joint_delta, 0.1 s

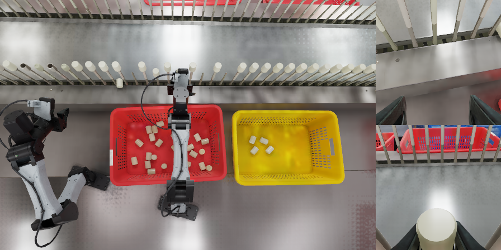R joints 18 111 97 -2 -1 0, 568 -43 175, 90 32 -29, 33 -94 0, 27. L joints 37 60 75 -59 20 18, 256 352 191, 75 12 -65, 17 -99 1, 56. Camera 202 -146 1081, 18 0 -98, 32 -95 6

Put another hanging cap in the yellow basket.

R500500512487500500494 L500500500500500500501
